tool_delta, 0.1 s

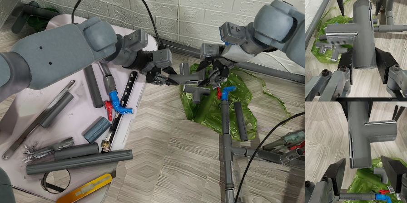R 141 866 451, -47 88 -1, -2 0 100, 53. L 69 867 446, 69 72 1, 1 0 -100, 29. Camera 1196, 0 92 39, 100 0 0

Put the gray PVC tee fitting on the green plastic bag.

R500500500500500500501 L506498505500500500471
